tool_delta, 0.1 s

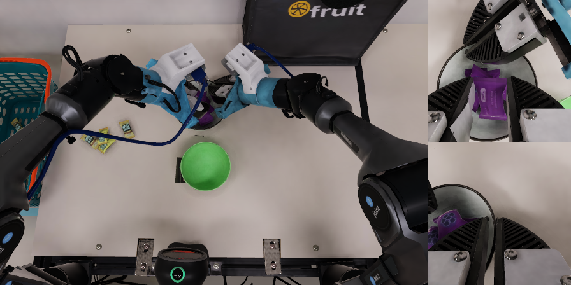R -1 645 320, -65 65 39, 63 18 76, 7. L -41 607 271, 51 83 22, 53 -10 -85, 31. Camera 847, -1 96 27, 100 1 0

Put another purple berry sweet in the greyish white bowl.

R500500500500500500493 L495508514501500507469
